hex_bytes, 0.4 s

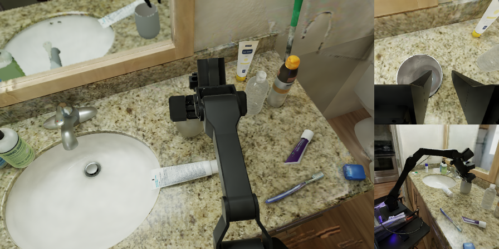R 42 639 449, -6 79 61, 100 0 10, 32. Camera 758, 0 85 52, 100 1 0

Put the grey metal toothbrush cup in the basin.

7C87FF8FD8057F7802B21
